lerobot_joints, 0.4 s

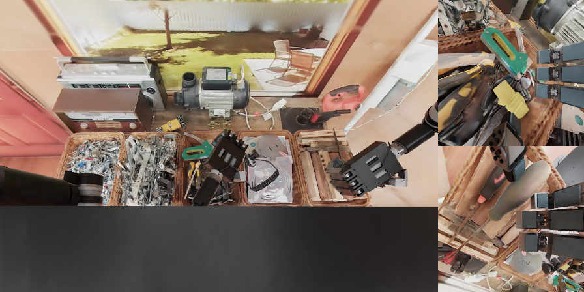R joints 98 -25 -93 -73 -56 -115 53, 278 -462 147, 42 -6 -90, -6 -100 5, 13, tips -113 -66 130, -106 -107 125, -63 -101 117, -43 -121 112. L joints -97 -93 -24 49 -84 56 -90, 361 -31 87, 10 35 -93, 98 13 16, 58, tips -113 61 134, -118 125 136, -95 146 135, -72 165 127. Torso joints 109. Base. Head 0 63. Camera 42 0 864, 45 -1 -89, 0 -100 1
{"right_j1.pos": 97.8, "right_j2.pos": -25.2, "right_j3.pos": -93.3, "right_j4.pos": -72.5, "right_j5.pos": -55.8, "right_j6.pos": -114.6, "right_j7.pos": 53.1, "right_grip.pos": 11, "right_thumb_x.pos": -113.5, "right_thumb_y.pos": -65.9, "right_thumb_z.pos": 130.1, "right_index_x.pos": -105.5, "right_index_y.pos": -106.6, "right_index_z.pos": 125.0, "right_middle_x.pos": -63.5, "right_middle_y.pos": -101.1, "right_middle_z.pos": 117.1, "right_ring_x.pos": -42.5, "right_ring_y.pos": -121.1, "right_ring_z.pos": 111.6, "left_j1.pos": -97.1, "left_j2.pos": -93.2, "left_j3.pos": -24.5, "left_j4.pos": 49.3, "left_j5.pos": -83.5, "left_j6.pos": 55.6, "left_j7.pos": -90.3, "left_grip.pos": 51, "left_thumb_x.pos": -112.9, "left_thumb_y.pos": 60.9, "left_thumb_z.pos": 134.1, "left_index_x.pos": -118.0, "left_index_y.pos": 124.8, "left_index_z.pos": 136.5, "left_middle_x.pos": -95.3, "left_middle_y.pos": 146.0, "left_middle_z.pos": 134.8, "left_ring_x.pos": -71.5, "left_ring_y.pos": 164.9, "left_ring_z.pos": 127.2, "t1.pos": 108.9, "forward.pos": 0.0, "left.pos": 0.0, "turn_left.pos": 0.0, "pan.pos": 0.0, "tilt.pos": 63.0}

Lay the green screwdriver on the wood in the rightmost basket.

{"right_j1.pos": 98.2, "right_j2.pos": -26.0, "right_j3.pos": -94.1, "right_j4.pos": -71.1, "right_j5.pos": -57.1, "right_j6.pos": -114.5, "right_j7.pos": 51.8, "right_grip.pos": 10, "right_thumb_x.pos": -112.9, "right_thumb_y.pos": -65.2, "right_thumb_z.pos": 130.7, "right_index_x.pos": -105.0, "right_index_y.pos": -106.0, "right_index_z.pos": 125.7, "right_middle_x.pos": -63.8, "right_middle_y.pos": -101.6, "right_middle_z.pos": 117.4, "right_ring_x.pos": -42.2, "right_ring_y.pos": -120.6, "right_ring_z.pos": 111.3, "left_j1.pos": -97.3, "left_j2.pos": -93.6, "left_j3.pos": -24.6, "left_j4.pos": 46.5, "left_j5.pos": -82.4, "left_j6.pos": 55.9, "left_j7.pos": -92.8, "left_grip.pos": 50, "left_thumb_x.pos": -113.1, "left_thumb_y.pos": 60.8, "left_thumb_z.pos": 134.2, "left_index_x.pos": -117.6, "left_index_y.pos": 124.2, "left_index_z.pos": 136.4, "left_middle_x.pos": -94.9, "left_middle_y.pos": 145.5, "left_middle_z.pos": 134.7, "left_ring_x.pos": -71.1, "left_ring_y.pos": 164.3, "left_ring_z.pos": 127.2, "t1.pos": 108.9, "forward.pos": 0.0, "left.pos": 0.0, "turn_left.pos": 0.0, "pan.pos": 0.0, "tilt.pos": 63.0}
